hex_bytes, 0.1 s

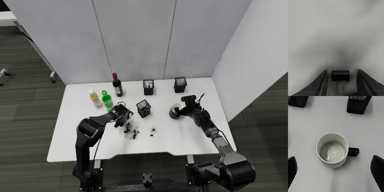R 219 840 437, -14 75 64, 98 1 21, 99. L -170 1019 423, -12 99 10, 62 0 79, 37. Camera 1040, -2 85 53, 100 2 0

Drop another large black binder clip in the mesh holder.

80080080080080080000080180080E800800800A43
